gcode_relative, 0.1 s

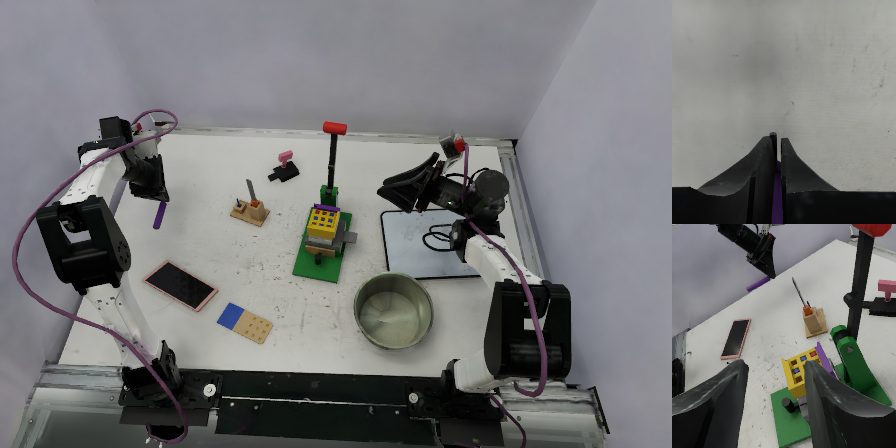R 361 -144 283, 40 91 10, 85 -33 -41, 37. L 450 407 98, 44 -8 -90, 6 -99 12, 4. Camera -152 -48 935, 54 1 -84, 3 -100 1

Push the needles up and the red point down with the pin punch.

T1 G91 G1 X-3.3 Y5.4 Z0.5 A-2.4 B-0.8 C0.2 S37.7
T2 G91 G1 X0.5 Y-12.5 Z6.3 A-1.5 B1.3 C1.5 S0.0
